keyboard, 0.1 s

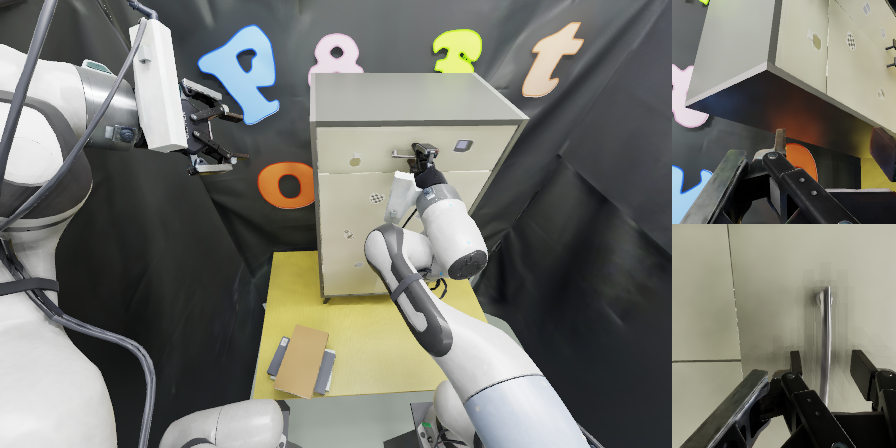R 208 358 585, -7 -3 100, 1 -100 -3, 44. L -173 235 434, 56 51 65, 14 71 -69, 66. Camera 1309, 1 73 68, 100 -1 0

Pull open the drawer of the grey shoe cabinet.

R> r1 s1 x40 L> x1
